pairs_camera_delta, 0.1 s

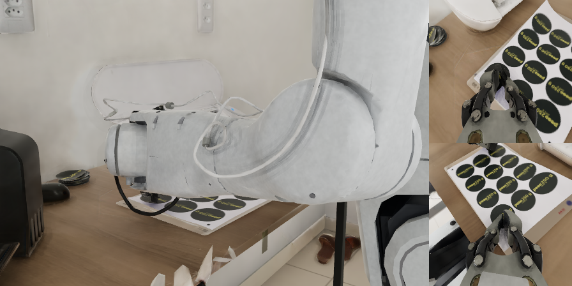R 120 68 934, -84 54 -6, -21 -23 95, 0. L -104 87 859, -4 30 95, 100 0 4, 0. Camera 310, 0 -97 -23

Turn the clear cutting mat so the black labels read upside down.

R: position x=+8 y=+2 z=+7 rotation rx=+0.2 ry=+0.3 rz=-0.7 grip=+1 | L: position x=+18 y=+9 z=-15 rotation rx=-0.7 ry=+1.9 rz=+0.3
